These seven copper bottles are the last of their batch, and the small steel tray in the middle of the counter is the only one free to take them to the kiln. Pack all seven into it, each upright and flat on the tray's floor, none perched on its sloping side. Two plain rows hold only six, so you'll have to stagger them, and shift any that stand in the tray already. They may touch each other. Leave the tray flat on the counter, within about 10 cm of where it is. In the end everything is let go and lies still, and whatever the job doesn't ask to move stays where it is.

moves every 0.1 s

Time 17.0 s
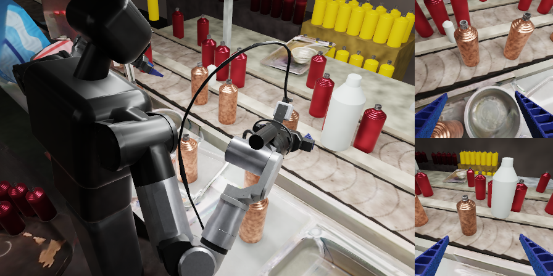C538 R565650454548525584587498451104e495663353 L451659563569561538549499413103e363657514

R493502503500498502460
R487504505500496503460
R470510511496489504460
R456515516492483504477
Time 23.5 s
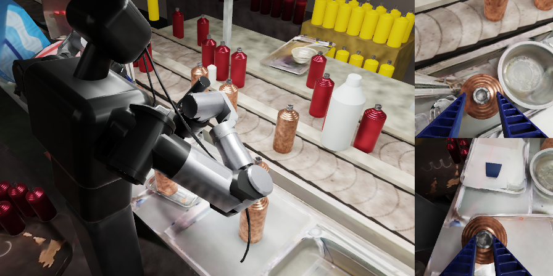C538 R464683467444577531548500588024e525651392 L420684579558577528544500410048e351652509

hold
hold
R500500500500500501525 L501500500500500500460
R500500500500500500525 L501500500500500500460
R500501500500500500520 L501500500500500500467
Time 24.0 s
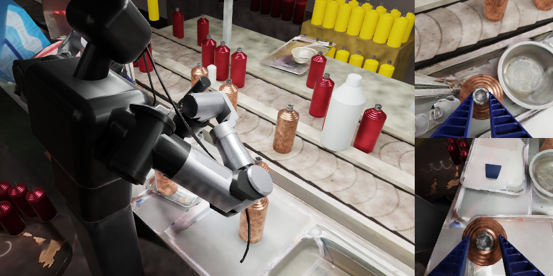C538 R464683468444576531548500588045e525651392 L421684579558577528544500410023e351652509

R501501499 L501501500500500500477
L501501500500500500477
L500500500500500500477
hold
R501494499 L501494500
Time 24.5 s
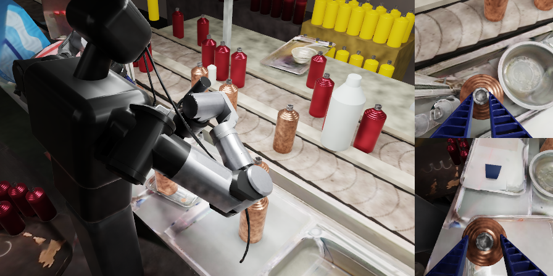C538 R464682467443576531548500588047e525651392 L421684579557577528544500410023e351652510

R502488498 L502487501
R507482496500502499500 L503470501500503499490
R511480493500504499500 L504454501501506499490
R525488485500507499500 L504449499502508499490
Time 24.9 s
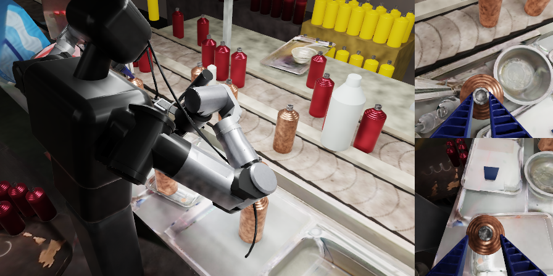C538 R468676465445576533552500585047e527647388 L421672578559577524538499408023e351646514

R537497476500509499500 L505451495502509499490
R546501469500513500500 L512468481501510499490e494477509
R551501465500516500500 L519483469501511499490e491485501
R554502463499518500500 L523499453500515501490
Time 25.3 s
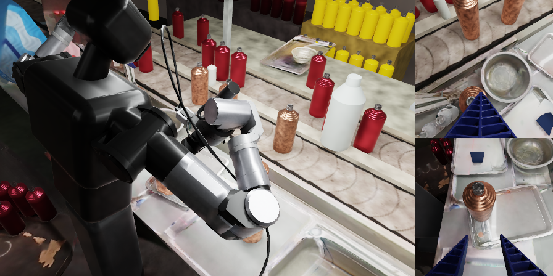C538 R484675454451576542565500576047e525643366 L427660571563576517526500403000e350639518

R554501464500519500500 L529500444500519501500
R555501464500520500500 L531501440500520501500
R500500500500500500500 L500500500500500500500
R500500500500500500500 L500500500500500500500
